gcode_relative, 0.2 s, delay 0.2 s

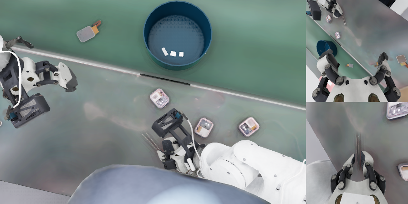R 253 -1 19, 6 63 -77, 72 -56 -41, 18. L 302 257 180, -19 -54 -82, -61 72 -33, 120. Camera 181 8 983, 19 4 -98, 21 -98 0

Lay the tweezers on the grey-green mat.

T1 G91 G1 X2.0 Y-11.4 Z22.9 A-0.1 B-0.2 C0.1 S46.5
T2 G91 G1 X0.0 Y0.0 Z0.0 A0.0 B0.0 C0.0 S120.2
